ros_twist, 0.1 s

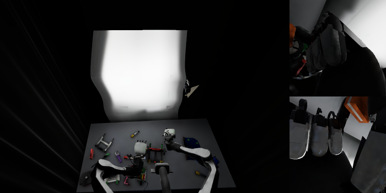R 540 -162 14, 9 25 -97, -94 34 0, 29, tips 31 102 75, 33 47 80, 25 75 10, 40 75 -2, 55 74 -18. L 463 58 29, 29 -65 -70, 90 -7 43, 19, tips 35 -96 68, 35 -49 70, 16 -73 11, 31 -72 -4, 44 -72 -18. Camera -56 55 1193, 70 -2 -71, -4 -100 -2

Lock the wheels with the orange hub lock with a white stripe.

right_twist: {linear: {x: -0.003, y: -0.004, z: -0.005}, angular: {x: 0.00, y: 0.00, z: 0.00}}
right_gripper: {position: 0.000}
right_thumb: {thumb_x: 0.000, thumb_y: 0.000, thumb_z: 0.000}
right_index: {index_x: 0.000, index_y: 0.000, index_z: 0.000}
right_middle: {middle_x: 0.000, middle_y: 0.000, middle_z: 0.000}
right_ring: {ring_x: 0.000, ring_y: 0.000, ring_z: 0.000}
right_little: {little_x: 0.000, little_y: 0.000, little_z: 0.000}
left_twist: {linear: {x: 0.000, y: 0.000, z: 0.000}, angular: {x: 0.00, y: 0.00, z: 0.00}}
left_gripper: {position: 0.000}
left_thumb: {thumb_x: 0.000, thumb_y: 0.000, thumb_z: 0.000}
left_index: {index_x: 0.000, index_y: 0.000, index_z: 0.000}
left_middle: {middle_x: 0.000, middle_y: 0.000, middle_z: 0.000}
left_ring: {ring_x: 0.000, ring_y: 0.000, ring_z: 0.000}
left_little: {little_x: 0.000, little_y: 0.000, little_z: 0.000}
